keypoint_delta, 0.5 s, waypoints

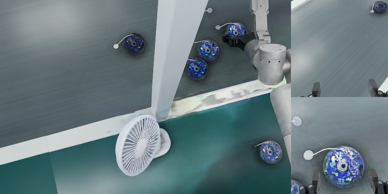R 282 1018 415, -6 79 61, 100 0 10, 70. L -392 844 133, 37 58 72, 88 1 -47, 71. Camera 1054, 0 98 22, 100 0 0

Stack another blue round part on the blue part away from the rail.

R497526518494500499503500500
